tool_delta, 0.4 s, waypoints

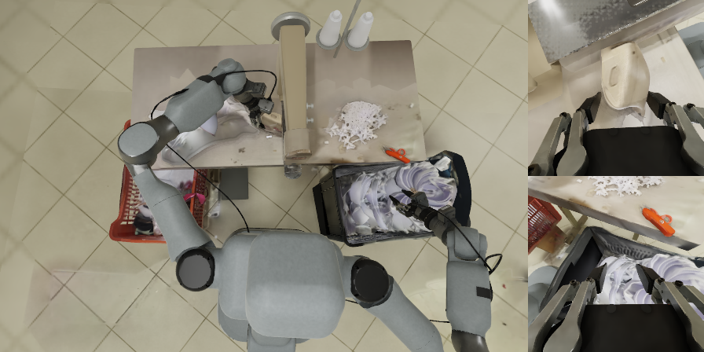R 511 1095 108, -26 79 55, 90 0 43, 54. L 10 1099 412, 37 92 -13, -32 0 -95, 71. Camera 1138, 0 99 16, 100 0 0

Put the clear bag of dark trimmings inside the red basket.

R500500500500500500501 L503502475500500500459
